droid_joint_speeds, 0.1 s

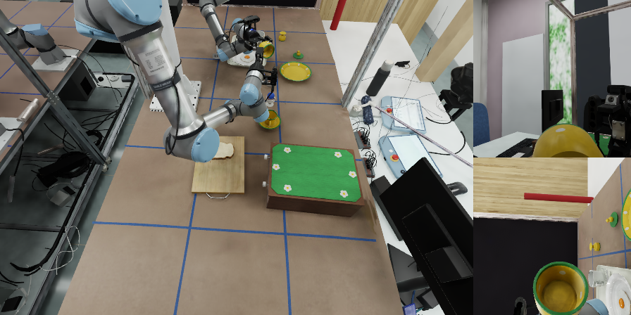R joints 37 -58 77 23 107 112, 475 -54 316, 20 98 -7, 4 -8 -100, 87. L joints -28 -124 -76 -204 -80 -19, 493 25 312, 48 -87 7, -88 -48 0, 72. Camera 400 -1124 1003, -2 57 -82, 100 5 0

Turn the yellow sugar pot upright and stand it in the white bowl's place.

[0.00, 0.00, 0.00, 0.00, 0.00, 0.00, 0.00, 0.00, 0.00, 0.00, 0.00, 0.00, 0.00, 0.62]
